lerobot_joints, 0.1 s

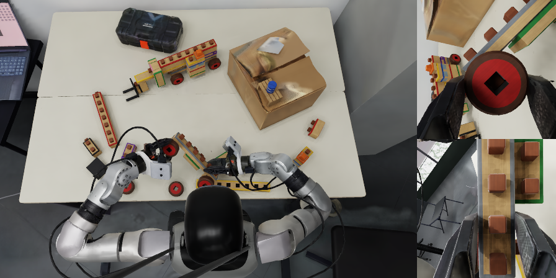R joints -42 -55 35 -16 91 45 25, 228 10 128, 1 96 -27, 71 -20 -68, 31. L joints 3 92 16 -33 -25 0 -37, 270 124 193, 52 -66 -55, -68 8 -73, 51. Camera 14 3 1034, 32 0 -95, -2 -100 -1
{"right_j1.pos": -41.7, "right_j2.pos": -54.9, "right_j3.pos": 35.1, "right_j4.pos": -15.8, "right_j5.pos": 90.5, "right_j6.pos": 44.7, "right_j7.pos": 25.5, "right_grip.pos": 38, "left_j1.pos": 3.3, "left_j2.pos": 92.0, "left_j3.pos": 16.2, "left_j4.pos": -33.3, "left_j5.pos": -25.1, "left_j6.pos": -0.5, "left_j7.pos": -36.9, "left_grip.pos": 62}

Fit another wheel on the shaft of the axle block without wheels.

{"right_j1.pos": -41.6, "right_j2.pos": -54.8, "right_j3.pos": 34.9, "right_j4.pos": -16.0, "right_j5.pos": 91.0, "right_j6.pos": 44.6, "right_j7.pos": 26.6, "right_grip.pos": 0, "left_j1.pos": 2.7, "left_j2.pos": 92.5, "left_j3.pos": 14.4, "left_j4.pos": -32.7, "left_j5.pos": -25.1, "left_j6.pos": -1.0, "left_j7.pos": -35.9, "left_grip.pos": 13}
